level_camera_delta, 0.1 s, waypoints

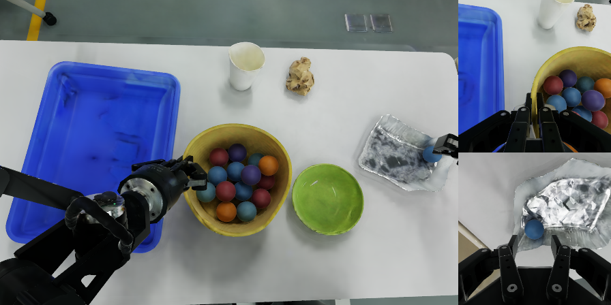R 522 629 207, 10 95 30, -91 -3 41, 52. L -32 571 162, 30 78 55, 95 -26 -17, 9. Camera 714, 8 95 30, 100 -8 0

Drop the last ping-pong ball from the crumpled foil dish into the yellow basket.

R499504492509459480501 L500500500500500500491
